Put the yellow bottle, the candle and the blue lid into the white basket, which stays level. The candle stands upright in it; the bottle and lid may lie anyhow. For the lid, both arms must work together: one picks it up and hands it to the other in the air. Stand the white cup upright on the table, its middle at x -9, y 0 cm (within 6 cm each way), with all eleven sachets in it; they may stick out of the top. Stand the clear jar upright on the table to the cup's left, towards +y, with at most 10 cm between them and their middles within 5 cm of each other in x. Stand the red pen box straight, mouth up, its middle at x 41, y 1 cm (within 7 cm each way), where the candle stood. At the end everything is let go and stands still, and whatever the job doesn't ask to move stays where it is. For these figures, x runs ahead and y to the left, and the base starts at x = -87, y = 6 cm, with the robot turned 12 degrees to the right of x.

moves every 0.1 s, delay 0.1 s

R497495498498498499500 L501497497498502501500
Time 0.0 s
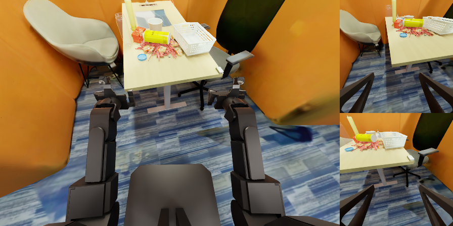C560 R558594337495533594600500506099e575608221 L445595334495536593600500505099e439608217

R496492496496497499500 L502496493497504501500
R492481495495494498500 L501489488496508502500
R490473495494492497500 L499486484495510504500
R486461495494490497500 L497480481494511506500
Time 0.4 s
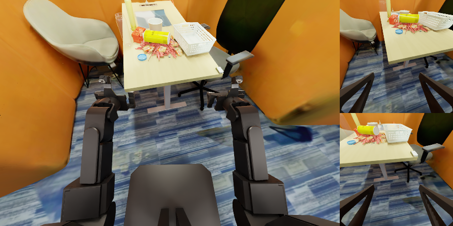C560 R556593334490544589599499512099e577607223 L447594331503543590600500496099e435607217

R484458492492489496500 L499479477492513505500
R490467496497492497500 L496482485497508504500
R490467497498492497500 L494482486497507505500
R486472491490490497500 L500484480492511504500
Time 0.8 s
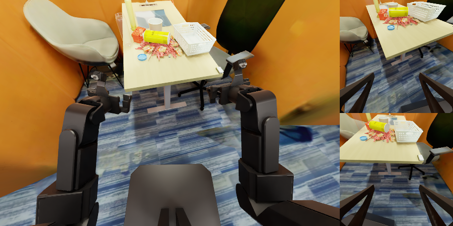C560 R550583329479558579596497528099e583605235 L449589322517555582598502478099e423603217

R489468498497493498500 L496482487497508505500
R489465498498492497500e530479540 L495478489498508505500
R485473489490489496500e594432558 L501481482493512504500
R493472496497492494500 L495481489498508505500e462478510
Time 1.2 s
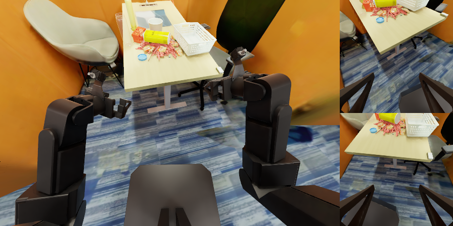C560 R544575326470566569592502538099e590598248 L450585315526564572593503464099e415599218

R499469495498491489500 L496480489498508505500e457472511
R477478487488489499500e548412556 L503486481492513505500
R494473494497490490500e539421545 L500483488497509505500
R497471499499494494500 L500482487496510504500e464467513
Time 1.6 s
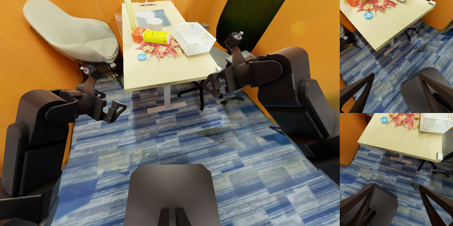C560 R542561325470575559587495550099e618565271 L450579308532572562586504450099e398587223

R483487488490491498500 L503482480492514504500e456456516
R489478495496492497500 L496480482494513509500
R497476500500496497500e506459516 L500482485495511505500
R497493497497498499500e505472508 L504489489497508502500e478469510
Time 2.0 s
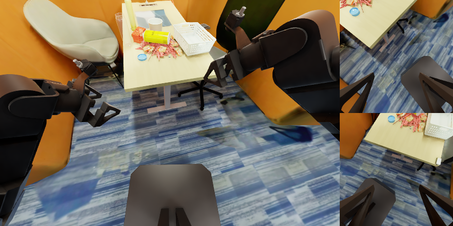C560 R537557320466582546581501559099e622548280 L452573299540580545576499435099e386575227

R500495500 L499492494499504503500e475465507
R502498500 L497495494498504504500
Re504488501 L501495498
Re503488501 L501497500e495491502
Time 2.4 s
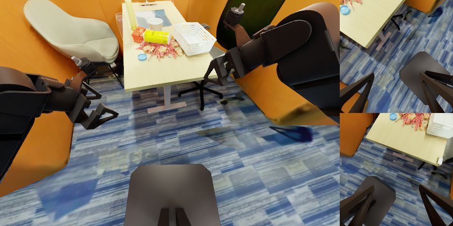C560 R536557320465582545580502560099e623543282 L452571298540582541573499431099e380567229

R503495500 Le495492501
R500497501 L498498500
R499498500 L500497501
L500497501
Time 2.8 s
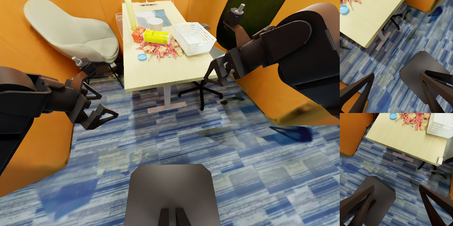C560 R537556320466582546580500560099e623541282 L452572297540582540572499431099e379566229

L500498501
hold
hold
B505499501
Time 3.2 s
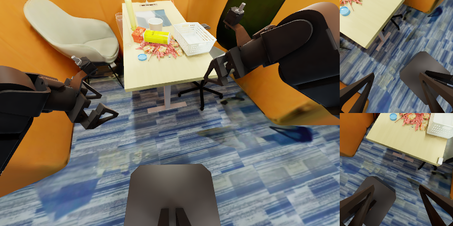C560 R537556320466582546580500560099e623541282 L452571297540582541572499431099e379565230

B510498502
B515497503
B519497503
B520496504
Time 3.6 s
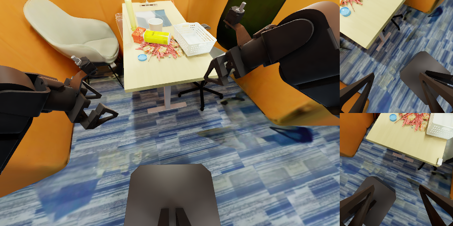C560 R537556321466582546580500560099e623540282 L452571298540582541572499431099e379565230

B521496504
B520495504
B520495504
B520495504
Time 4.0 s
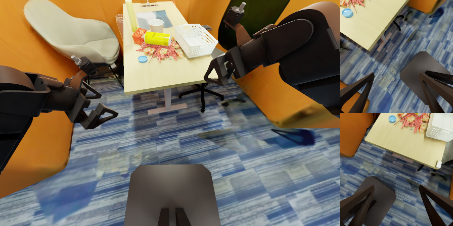C559 R538558322467582546581500558099e624542282 L453573301540582540571500430099e380567234

B520495504
B520496504
B521496504
B521496504
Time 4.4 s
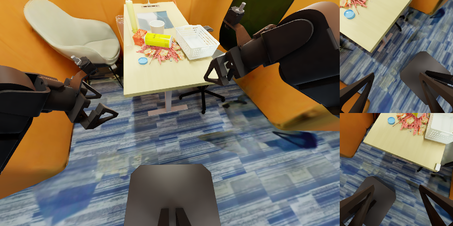C559 R541558323466582546580500560099e628542284 L456573300540582541572499431099e384567232

B521495504
B520495504
B520495504
B520495504
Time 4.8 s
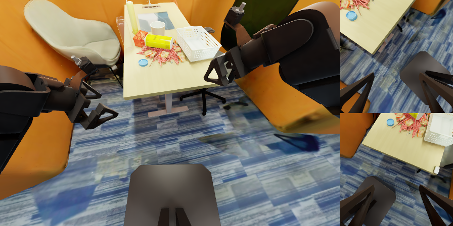C559 R538558321467582546581500558099e624543281 L453573299540582540571499430099e380567232

B520496504
B520496504
B520496504
B520495504
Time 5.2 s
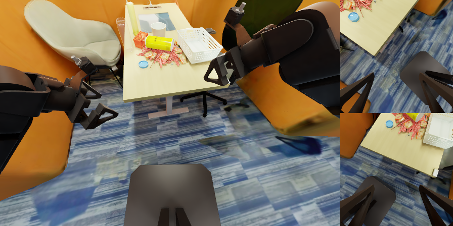C559 R536556320467582546582500558099e622540280 L451571299541582540571499429099e377565233

B520495504
B521495504
B521495504
B521495504
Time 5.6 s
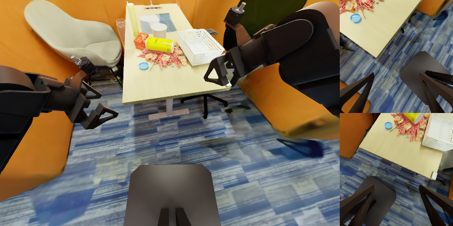C559 R536556323466582546581500559099e623540284 L451571302540582540571499430099e378565234

B520495504
B520495504
B520496504
B520496504
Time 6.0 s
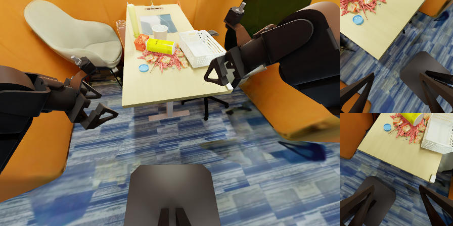C560 R539551323466582546581500559099e626536284 L454566301540582540571499430099e381561234

B520496504
B520495504
B520495504
B520495504
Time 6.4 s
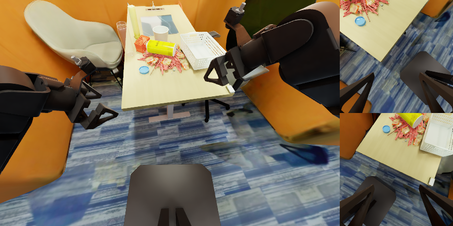C558 R536552324466582546580500560099e623537286 L451567302540582541572499431099e379561234

B520495504
B521496504
B521496504
B521496504
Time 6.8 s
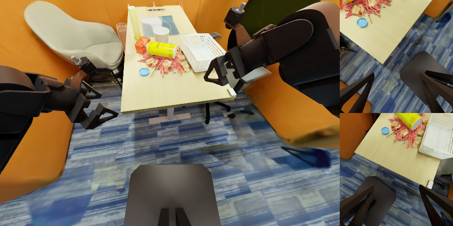C560 R536554323466582546580500560099e623538284 L451569300540582541572499431099e379563232

B520495505
B520495504
B520495504
B520495504
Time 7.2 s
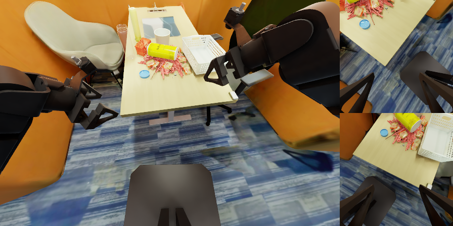C560 R537557322466582546580500560099e624542284 L452572299540582541572499431099e380567231

B520495504
B520495504
B520496504
B520496504
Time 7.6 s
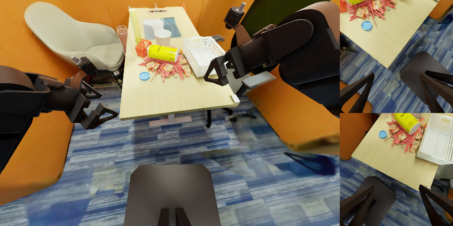C560 R539554320467582547582500558099e625539280 L454570299541582540571499429099e379564233

B520496504
B520495504
B520495504
B520495504
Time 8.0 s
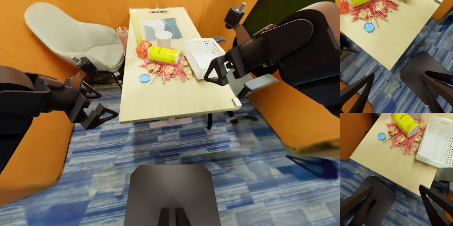C559 R536562320466582546580500560099e622546282 L451577298540582541572499431099e378571230

B521495504
B521495505
B521495504
B520495504
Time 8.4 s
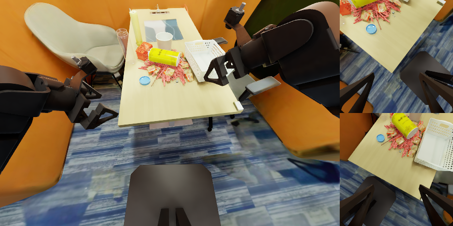C559 R538555322466582546581500559099e624540283 L453570300540582541572499430099e380564232

B520496504
B520496504
B520496504
B520495504
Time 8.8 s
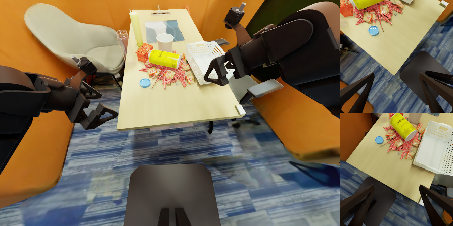C559 R539557322466582546581500559099e625541284 L454572300540582541572499430099e381566233

B520495504
B520495504
B520495504
B520495504
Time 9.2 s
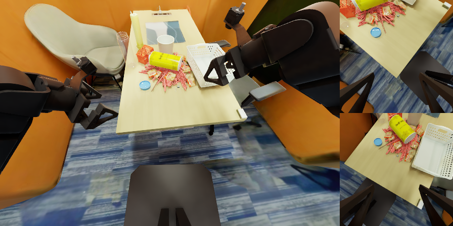C560 R538557320467582546581500558099e624541281 L453572299540582540571499429099e379566233

B520495505
B520496504
B520496504
B520496504
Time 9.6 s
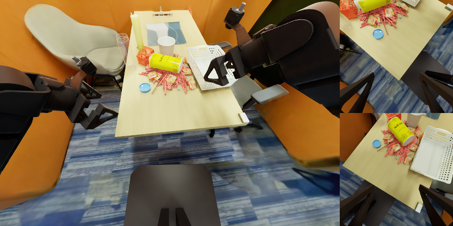C560 R536558321466582546580500559099e622542282 L451573298540582541572499431099e378567231

B520495504
B520495504
B520495504
B521495505
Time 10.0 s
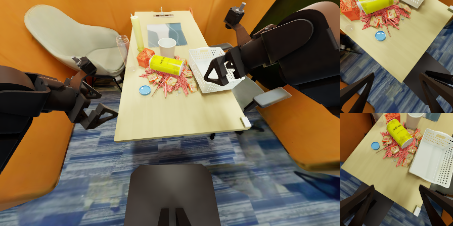C559 R539557321466582546580500559099e626541282 L454572298540582541572499431099e382566231

B521495505
B521495504
B520495504
B520496504
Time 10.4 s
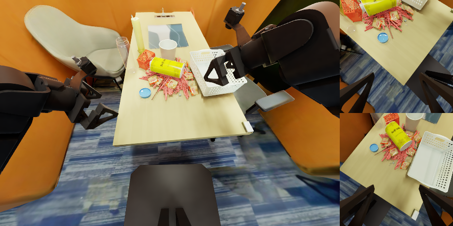C559 R537556322466582546581500559099e623540284 L452571300540582541572499430099e379565232

B520496504
B520496504
B520496504
B520495504
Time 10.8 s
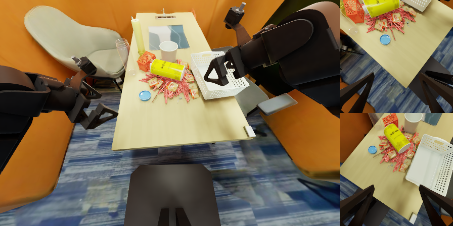C560 R535556324466582546581500559099e621540285 L450571302540582541572499430099e377565234

B520495504
B520495504
B520495504
B520495504
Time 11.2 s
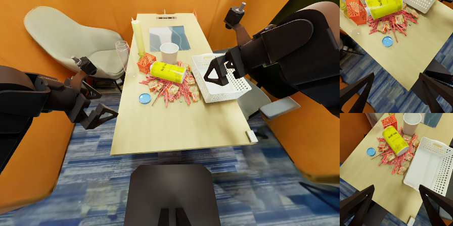C559 R537556324466582546580500559099e624540285 L452571301540582541572499431099e380565233

B520496504
B520496504
B520496504
B520496504
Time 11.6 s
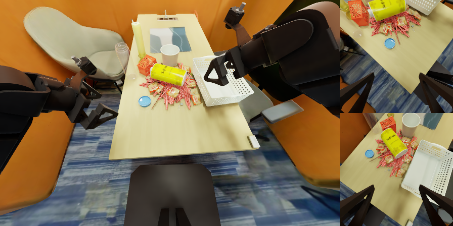C559 R538557321466582546581500559099e624541282 L452572300540582540572499430099e379566232

B520496504
B520496504
B520496504
B520496504
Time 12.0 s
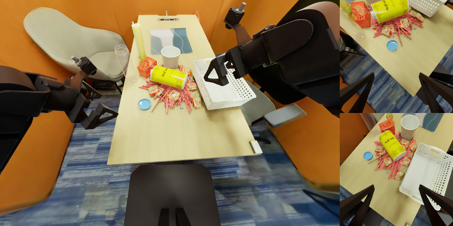C560 R539551320466582546581500559099e625535280 L454566298540582540571499430099e380560231

B520496504
B520496504
B521496504
B521496504
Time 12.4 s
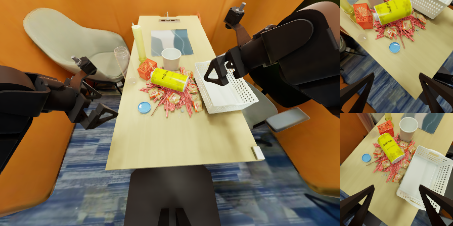C559 R537555323467582546581500558099e623539283 L452570301540582540571499430099e378564235

B521496504
B520496504
B520496504
B520496505
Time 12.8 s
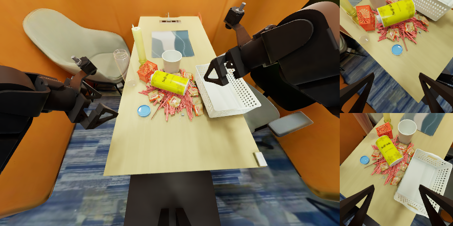C559 R538557324467582547582500558099e623542284 L452572303541582540570499429099e378567237

B520496504
B520497504
B520497504
B520497504
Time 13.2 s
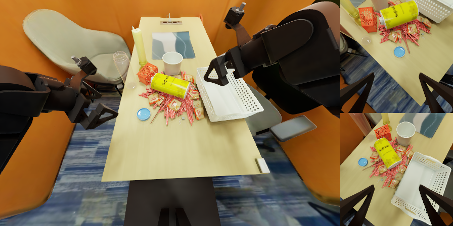C560 R537554325466582546581500559099e623539286 L452569303540582541572499430099e379563236

B521497505
B521497505
B521497504
B521497504
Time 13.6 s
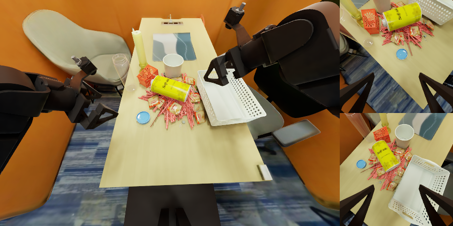C559 R537556323466582546581500559099e623541283 L452571301540582540572499430099e379566233

B516498503
B511499502
B506500501
hold
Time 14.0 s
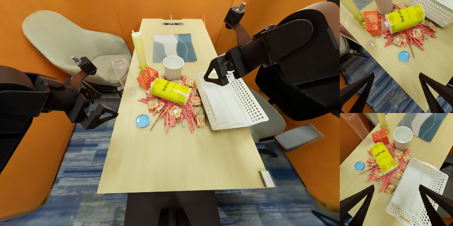C560 R541554324466582546581500559099e628538285 L456569301540582541572499430099e383563234

hold
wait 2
L502502500499502502486
L504505501498503504486
L508509503497506506493e494483520
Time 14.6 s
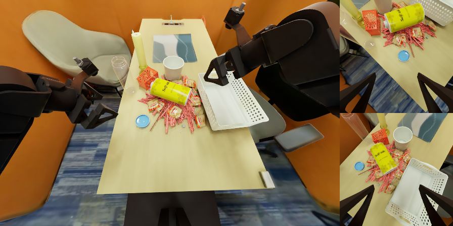C560 R534560321466582546581500559099e620544282 L450576298539584538570500428084e376568234

L510513506497508507500e495480526
L509519505494511512500
L513521507494512513500
L520522509494512511500e508485545
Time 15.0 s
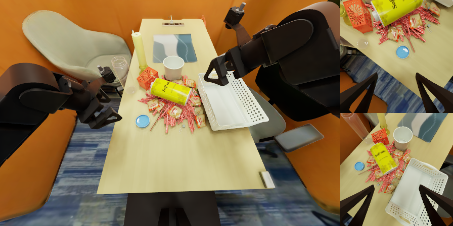C560 R534560321466582546581500559099e620544282 L453583299530592527558505419084e375562245

L521523507493513511500e508477549
L517523507493514513500
L517523508493514513500
L515513506496508506500
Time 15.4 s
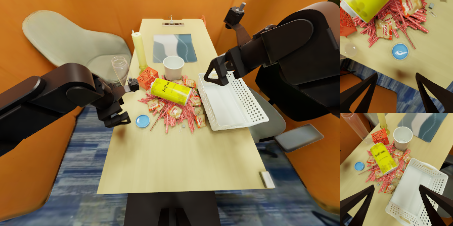C560 R534560321466582546581500559099e620544282 L459592301517598513541505409084e378554261

L514511505497507505500
L513512504496508507500e515485531
L517513506496509507500e520483536
L512506505498506504500
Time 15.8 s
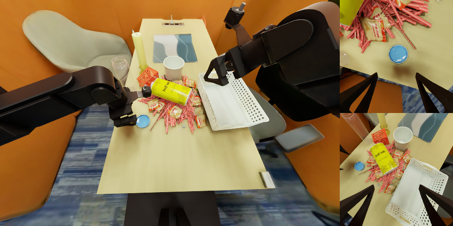C560 R534560321466582546581500559099e620544282 L462596302510599507533504406084e382550271

L510507502497505503500
L510507501497505503500e513489520
L513506503497505503500e515484523
L509504504498505504500
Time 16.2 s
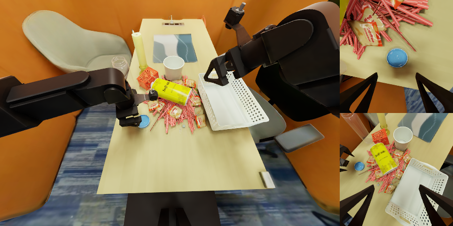C560 R534560321466582546581500559099e620544282 L464600303504600503526502403084e386546278

L509504503499503502500
L509505501498504502500e512487517
L509504502498504503500e514481520
L508502505499504504500
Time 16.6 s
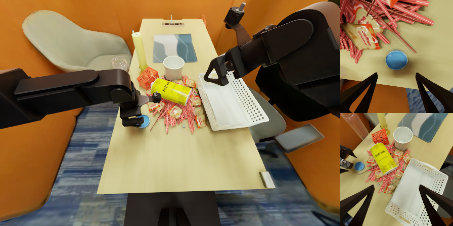C560 R534560321466582546581500559099e620544282 L465602303500600500522500402084e389542283

L509501503
L506501500e506496506
L505499500e504495505
L505498501
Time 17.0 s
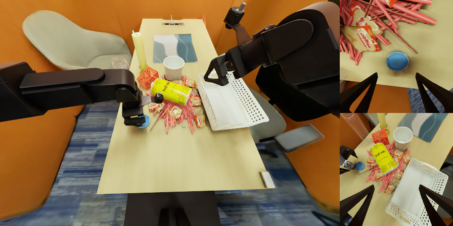C560 R534560321466582546581500559099e620544282 L466602303499600499521500402084e391539286

L506499501
L504499501
hold
hold
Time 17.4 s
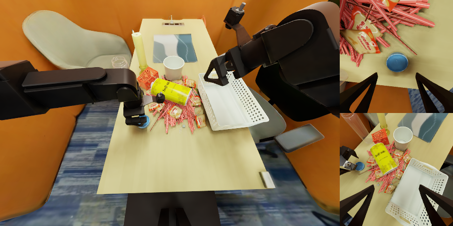C560 R534560321466582546581500559099e620544282 L467602304499600499520500402084e392539287

hold
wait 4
L501503499
L502505499
L503511499e506492507
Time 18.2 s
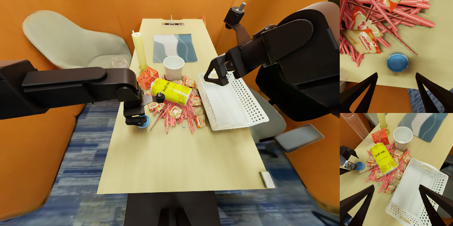C560 R534560321466582546581500559099e620544282 L467602304499600499520500402084e392538287

L503516499e508490509
L500516500
L501513500
L501512500e506495506
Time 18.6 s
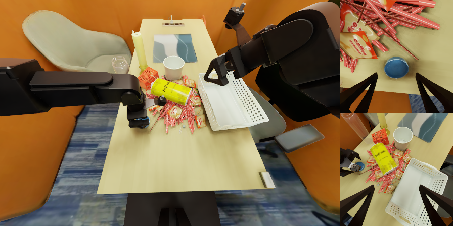C560 R534560321466582546581500559099e620544282 L469607304499600499520500402084e395536290

L501510499e506490507
L498508500
L501505502
L500508500
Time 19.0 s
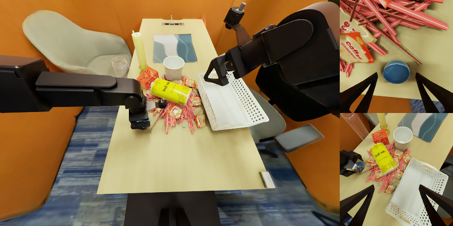C560 R534560321466582546581500559099e620544282 L469611304499600499520499402084e397535292

L500507499e505494504
L500506499e505492505
L498504500
L501501501501500499468
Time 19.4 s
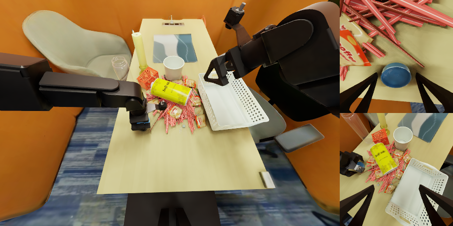C560 R534560321466582546581500559099e620544282 L469613303499600499520499402084e398534293

L500501500500500500468
L499501499500500500481
L500501499500501500493
L499501499500501500493
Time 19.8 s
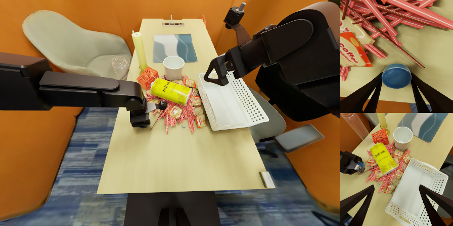C560 R534560321466582546581500559099e620544282 L469613304500600499520499402060e398533293

L499501500500500500493
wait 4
R499500500502498501489 L499497503501500500490
R498500500504496501489 L500493507502500500490
R500502499505494502494e512491488 L500490510503500500490
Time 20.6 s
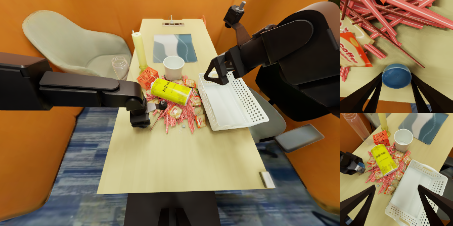C560 R533559322464580548579498562088e622544281 L469613303500600499520499402060e398533293

R499503498507492504500e516491483 L500486515505500500490
R502504497509490503500 L501483510503499498490e500482502
R497503496511487505500 L502482504500499497490e498482501
R498507496510487505500 L502480497497499496490
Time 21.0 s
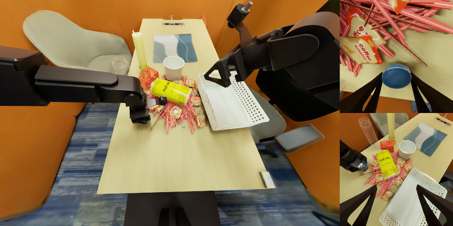C560 R531558322452570552569494572088e626542276 L470609307501600503521502402060e398530293

R500506498510488505500 L507480494496499492490
R501505502510489505500 L509474496495497488490
R502506502510490505500 L507470500495495485490
R502506503511490505500 L509472504496494483490
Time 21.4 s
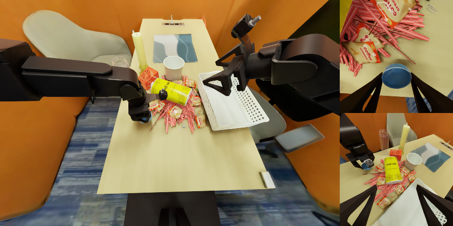C560 R528559319435556551553486584088e631542267 L473602305514599494523491403060e395527292

R501506502511489505500 L509475506495493482490
R501507503510489505500 L510477507495493482490
R502506504510490505500 L508480510495492483490
R502506505511490505500 L508482508495492483490
